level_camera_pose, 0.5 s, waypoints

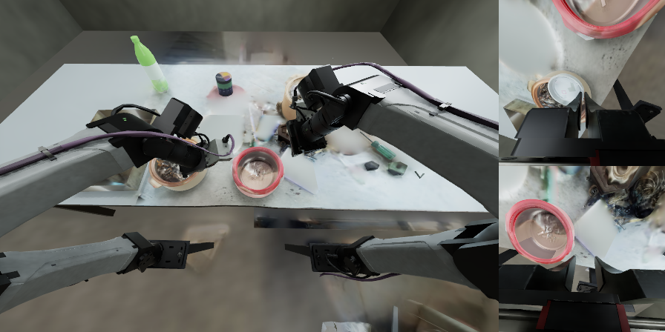R 166 406 262, -8 93 35, 97 0 24, 40. L -164 434 214, 27 93 24, 25 17 -95, 5. Camera 563, 0 89 46, 100 0 0
R542601316492593535597500524040 L459608303527593524525517405005

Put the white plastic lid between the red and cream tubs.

L470617304533591524516520403000
